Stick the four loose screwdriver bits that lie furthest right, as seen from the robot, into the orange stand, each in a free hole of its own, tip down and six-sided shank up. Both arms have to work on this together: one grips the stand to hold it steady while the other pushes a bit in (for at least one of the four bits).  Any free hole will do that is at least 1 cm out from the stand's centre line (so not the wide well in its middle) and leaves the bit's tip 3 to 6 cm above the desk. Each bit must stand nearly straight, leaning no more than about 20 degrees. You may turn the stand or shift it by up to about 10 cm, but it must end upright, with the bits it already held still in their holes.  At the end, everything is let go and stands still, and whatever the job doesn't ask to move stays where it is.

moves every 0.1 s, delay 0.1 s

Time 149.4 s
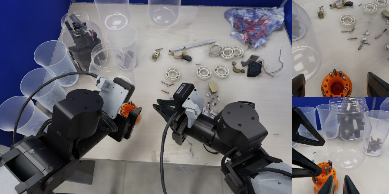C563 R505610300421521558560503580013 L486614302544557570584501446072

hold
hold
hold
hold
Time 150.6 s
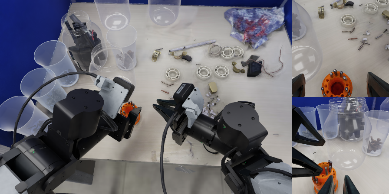C563 R505610300421521558560503580013 L486614303543557570585501447072

done
